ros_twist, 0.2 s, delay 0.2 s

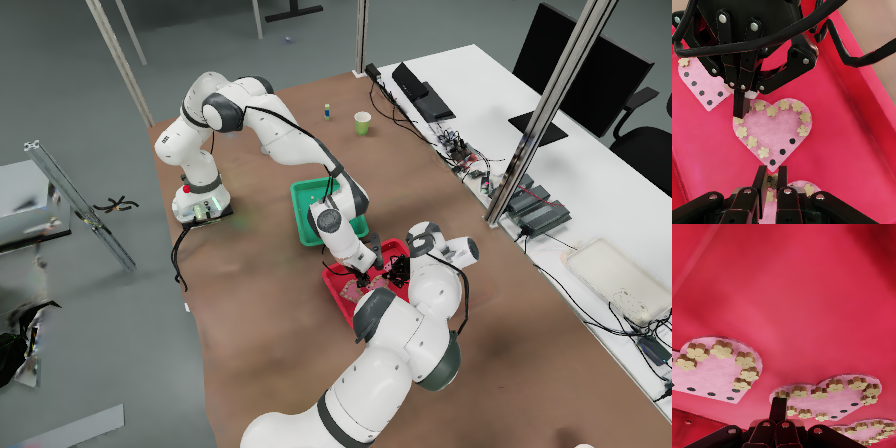R 475 -63 23, -50 41 -76, -63 -78 -1, 0. L 392 -71 71, 32 -12 -94, -35 -94 0, 11. Camera 48 -609 1196, 24 56 -79, 92 -40 0

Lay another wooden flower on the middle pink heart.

right_twist: {linear: {x: 0.000, y: 0.000, z: 0.000}, angular: {x: 0.00, y: 0.00, z: 0.00}}
right_gripper: {position: 0.000}
left_twist: {linear: {x: 0.009, y: -0.001, z: -0.023}, angular: {x: 0.01, y: -0.01, z: 0.00}}
left_gripper: {position: 0.000}
